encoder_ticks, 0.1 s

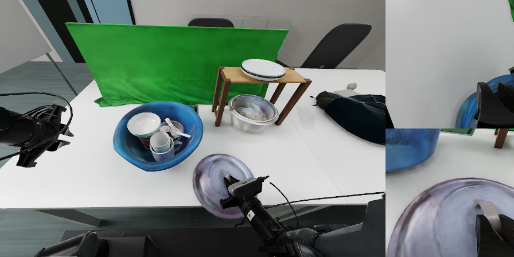R joints 87 104 -10 68 -65 -2, 192 -103 54, 85 30 -43, 34 -94 1, 15. L joints 18 58 -54 3 57 -60, 239 389 234, 51 21 -83, 85 -25 46, 15. Camera 6 43 527, 68 -3 -73, -1 -100 3
3042,3235,1934,2826,1314,2024,15,2257,2704,1433,2079,2699,1366,15

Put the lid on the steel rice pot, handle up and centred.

3045,3225,1933,2834,1312,2012,0,2257,2704,1433,2079,2699,1366,15
